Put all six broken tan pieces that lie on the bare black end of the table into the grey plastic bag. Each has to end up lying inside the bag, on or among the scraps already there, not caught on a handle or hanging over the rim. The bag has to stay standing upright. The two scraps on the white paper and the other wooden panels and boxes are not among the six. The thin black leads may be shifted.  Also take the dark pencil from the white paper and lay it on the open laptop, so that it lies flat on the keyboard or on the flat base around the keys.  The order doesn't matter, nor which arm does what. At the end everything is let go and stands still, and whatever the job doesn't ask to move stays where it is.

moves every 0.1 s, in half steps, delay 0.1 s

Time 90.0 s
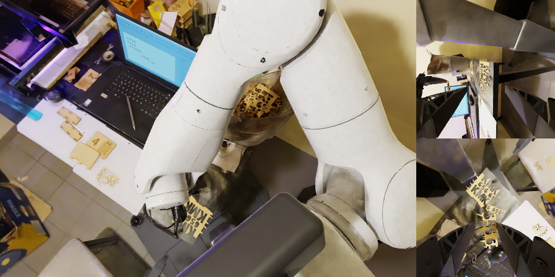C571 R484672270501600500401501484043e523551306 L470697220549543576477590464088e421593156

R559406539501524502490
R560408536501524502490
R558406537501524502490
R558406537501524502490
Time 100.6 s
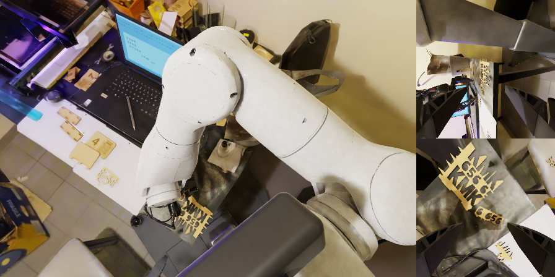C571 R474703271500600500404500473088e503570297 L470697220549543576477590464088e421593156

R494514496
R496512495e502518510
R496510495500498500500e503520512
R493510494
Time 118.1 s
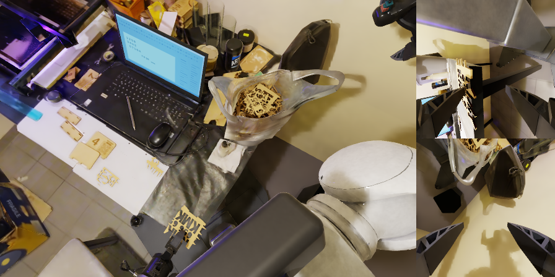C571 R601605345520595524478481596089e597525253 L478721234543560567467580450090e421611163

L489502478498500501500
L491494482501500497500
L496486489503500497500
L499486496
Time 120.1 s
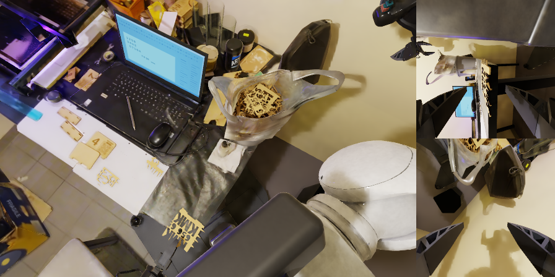C571 R601605345520595524478481596089e597525253 L477711232553521582488598483089e425620165

L500488500505500496500
L500492500
hold
hold
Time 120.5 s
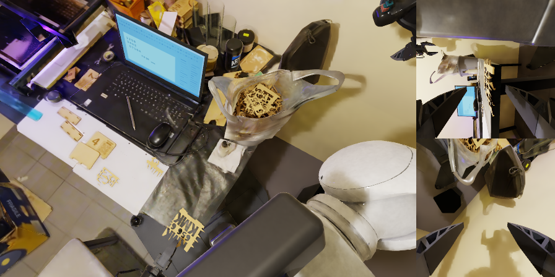C571 R601605345520595524478481596089e597525253 L477709232554518582490598485089e425621165

hold
hold
L500500500502500499460
L500500500502500499460
L500502500500500500460
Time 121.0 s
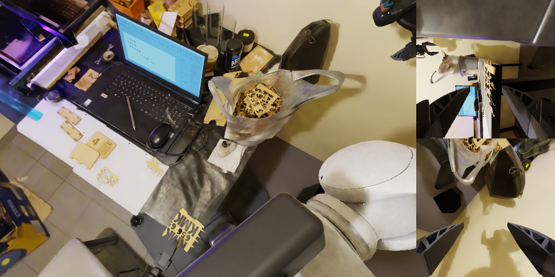C571 R601605345520595524478481596089e597525253 L477709232554517582490598485066e425621165

L500500500500500500460
L500500500500500500460
L500500500500500500473
L500500500500500500492
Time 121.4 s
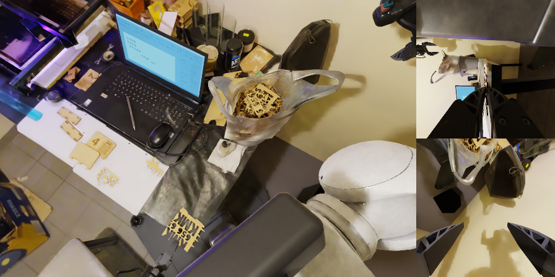C571 R601605345520595524478481596089e597525253 L477709232554517582491598485006e425621165

hold
hold
hold
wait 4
L501458519
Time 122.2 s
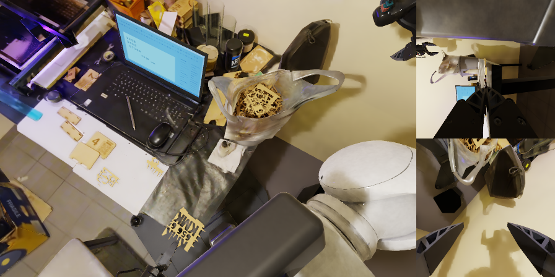C571 R601605345520595524478481596089e597525253 L477709232554517582491598485002e425619165

L505414539
L494396554499500503499
L483398561498502505499
L473404567498502505499
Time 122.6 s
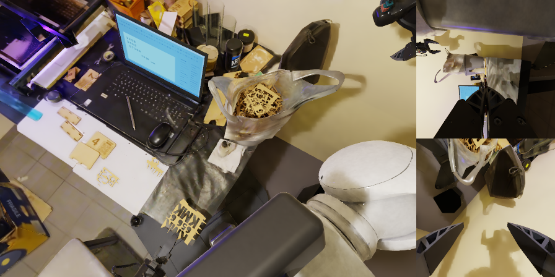C571 R601605345520595524478481596089e597525253 L478694240554520582490598483002e421608162

L466408572496504506499
L464408572497504508499
L463406573497502508499
L465408574496504506499
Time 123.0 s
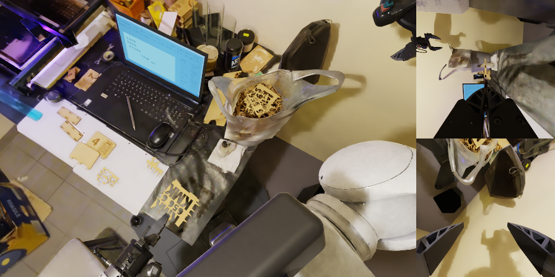C571 R601605345520595524478481596089e597525253 L473676254556526579486597478002e420594158

L467408574499504507499
L467408574499504507499
L469408573497504508499
L473404573497504508499
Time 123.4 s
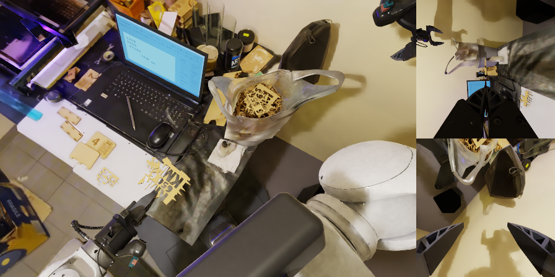C571 R601605345520595524478481596089e597525253 L467658268557531576483595474002e420587157

L482402572499506507499
L498400570499506509499
L514396568497506508499
L535394559499506507499
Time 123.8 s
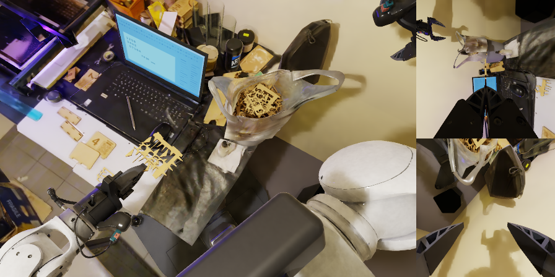C571 R601605345520595524478481596089e597525253 L464640282557538572478592469002e418588159

L546396555500506506499
L562404546499506507499
L572406540499506507499
L582406534498508505499e470548598
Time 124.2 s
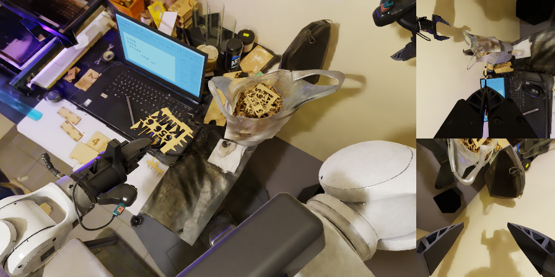C571 R601605345520595524478481596089e597525253 L473622292557544569473590465002e414594170

L582408534499508507499e473546621
L592420536498508505499
L597426539496508506499
L574450529496506506499
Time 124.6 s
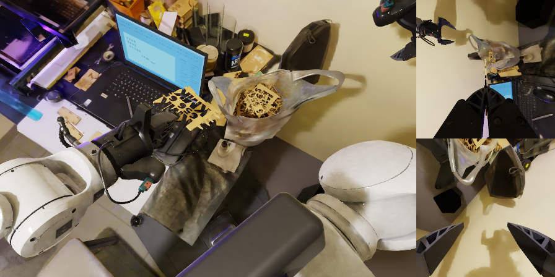C571 R602605345520595524478481596089e597525253 L489607299556551566468586461002e409600193

L548474517500506504499
L529490514498502505499
L526494516
L527492515497502503499
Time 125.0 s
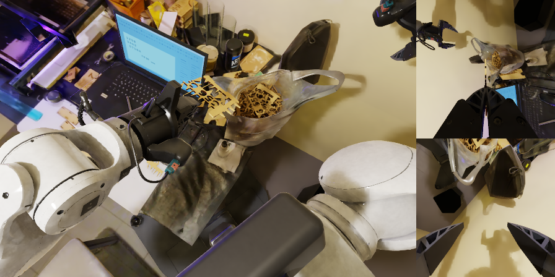C571 R602605345520595524478481596089e597525253 L498602303556554563464584459002e409598211

L526494516495500504499
L527492515497500503499
L527492513498502505499
L525496514
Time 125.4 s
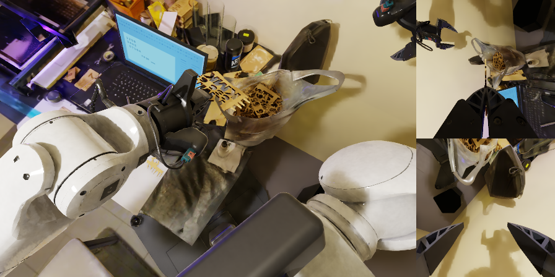C571 R602605345520595524478481596089e597525253 L503601306555557561462582457002e411596220

L526498516497500503499
L526502516495500504499
L527502515496502506499
L527502515496502506499
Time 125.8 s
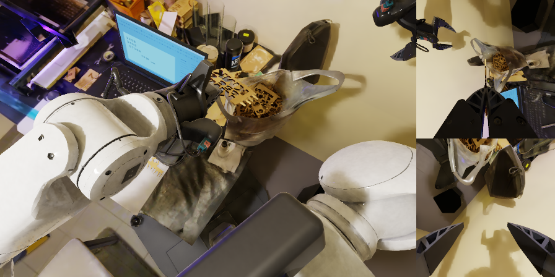C571 R602605345520595524478481596089e597525253 L508601309553561559460580454002e414593228

L526500516495500504499
L526500516497500503499
L526502516498500505499
L526502516496500506499
